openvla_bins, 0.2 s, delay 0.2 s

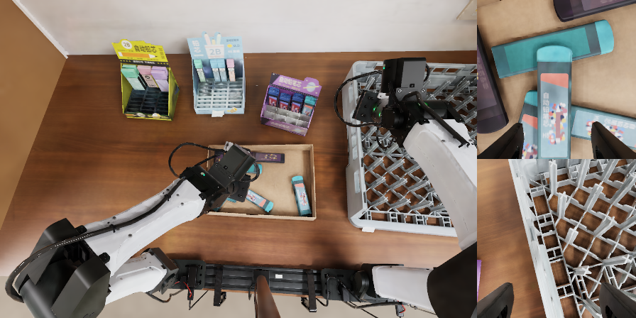R 340 -124 637, 29 -25 93, 92 32 -20, 60. L -10 62 717, 20 1 98, 94 27 -20, 44. Camera 750, -7 -37 -93

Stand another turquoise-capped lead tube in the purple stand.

128 128 128 128 128 128 168 128 128 131 129 129 127 119
